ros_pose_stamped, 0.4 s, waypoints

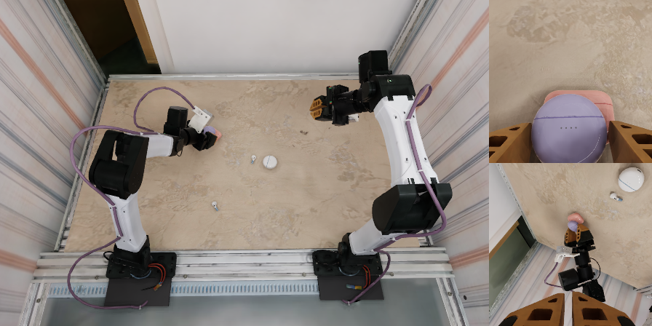R 349 -194 288, 34 62 -71, -90 0 -44, 3. L 456 132 36, 58 -48 -65, -64 -77 0, 49. Camera -174 0 939, 49 0 -87, -1 -100 0
right_pose: {position: {x: 0.3487, y: -0.1940, z: 0.2881}, orientation: {x: -0.705, y: 0.598, z: 0.074, w: 0.374}}
right_gripper: {position: 0.0027}
left_pose: {position: {x: 0.4558, y: 0.1317, z: 0.0358}, orientation: {x: 0.856, y: -0.308, z: 0.391, w: 0.142}}
left_gripper: {position: 0.0490}

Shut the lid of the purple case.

right_pose: {position: {x: 0.3492, y: -0.1941, z: 0.2888}, orientation: {x: -0.705, y: 0.597, z: 0.072, w: 0.375}}
right_gripper: {position: 0.0024}
left_pose: {position: {x: 0.4581, y: 0.1252, z: 0.0404}, orientation: {x: 0.854, y: -0.310, z: 0.393, w: 0.144}}
left_gripper: {position: 0.0063}
